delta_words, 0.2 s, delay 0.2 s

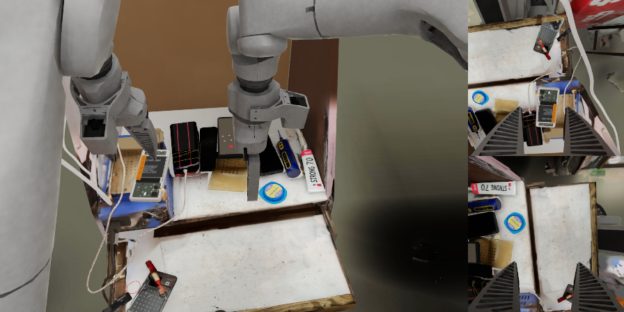R 18 655 560, -3 100 0, 6 0 -100, 94. L -205 566 545, 0 98 21, -100 1 -1, 67. Camera 906, -2 73 69, 100 2 0

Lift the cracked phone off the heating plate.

R right 0 open 1 L right 1 down 22 away 16 cw 1 close 1
